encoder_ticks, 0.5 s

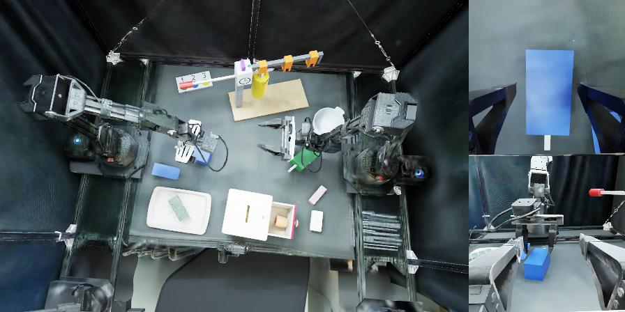R joints -14 18 59 -12 -94 2, 47 -45 188, 0 97 26, 100 0 0, 64. L joints 5 -10 47 -7 36 22, 12 173 72, -6 -27 -96, -97 22 0, 64. Camera -275 21 1054, 27 2 -96, 7 -100 0
1893,2247,2723,1912,978,2068,64,2104,1939,2587,1971,2459,2297,64

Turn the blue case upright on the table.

1894,2247,2723,1913,979,2067,65,2102,1938,2594,1970,2460,2302,65
